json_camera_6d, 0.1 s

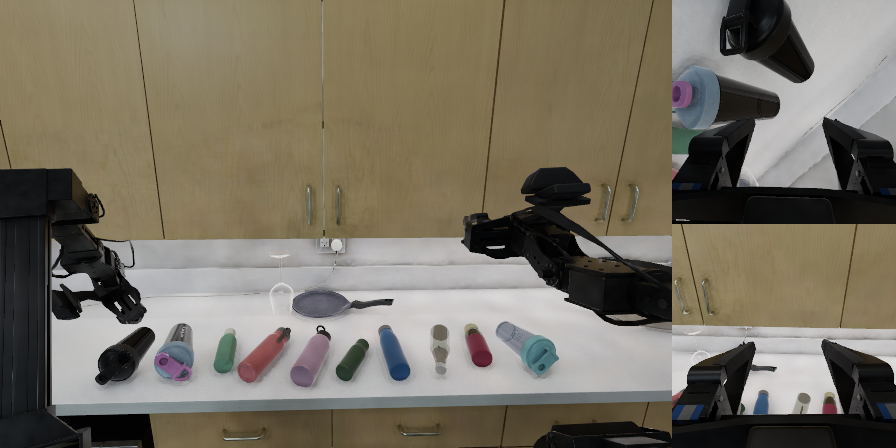R 266 -6 626, -5 -33 94, 100 -5 4, 68. L -515 215 889, -22 63 75, -72 -62 31, 68. Camera 627, 0 -97 -25
{"right": {"position": [0.266, -0.006, 0.626], "rotation": [-0.035, -0.944, -0.329, 0.998, -0.051, 0.040], "gripper": 0.068}, "left": {"position": [-0.515, 0.215, 0.889], "rotation": [-0.655, 0.471, -0.591, -0.723, -0.618, 0.309], "gripper": 0.068}}

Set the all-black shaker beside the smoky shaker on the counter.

{"right": {"position": [0.266, -0.006, 0.626], "rotation": [-0.034, -0.944, -0.330, 0.998, -0.050, 0.040], "gripper": 0.068}, "left": {"position": [-0.533, 0.221, 0.912], "rotation": [-0.508, 0.562, -0.652, -0.835, -0.506, 0.215], "gripper": 0.068}}
